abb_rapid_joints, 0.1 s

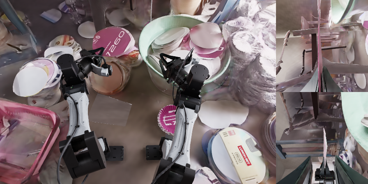R joints -20 50 43 6 -53 89, 305 -123 357, 84 55 -1, -1 0 -100, 35. L joints 18 66 48 16 50 93, 367 134 347, 84 -54 -2, 0 4 -100, 4. Camera -157 -16 884, 50 -1 -86, -2 -100 0
T_ROB_R: MoveAbsJ [-20.0,50.1,43.0,6.0,-53.3,89.5], vmax, fine, tool0;
T_ROB_R: g_MoveTo 35.1;
T_ROB_L: MoveAbsJ [17.7,65.6,48.1,15.7,50.2,93.3], vmax, fine, tool0;
T_ROB_L: g_MoveTo 4.4;

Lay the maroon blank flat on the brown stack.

T_ROB_R: MoveAbsJ [-21.2,50.3,43.0,6.8,-56.1,90.2], vmax, fine, tool0;
T_ROB_R: g_MoveTo 35.4;
T_ROB_L: MoveAbsJ [23.1,65.7,43.1,17.4,53.6,97.4], vmax, fine, tool0;
T_ROB_L: g_MoveTo 0.0;
